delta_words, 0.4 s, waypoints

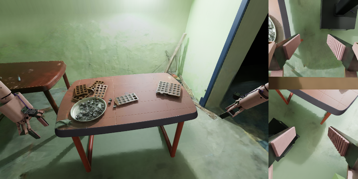R 445 462 446, -26 91 32, 77 -1 64, 69. L -421 487 363, 26 97 -1, 1 -1 -100, 59. Base. Camera 767, 0 58 81, 100 0 0

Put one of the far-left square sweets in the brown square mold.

R right 0 open 1 L right 0 tipaway 0 open 1 B520500501
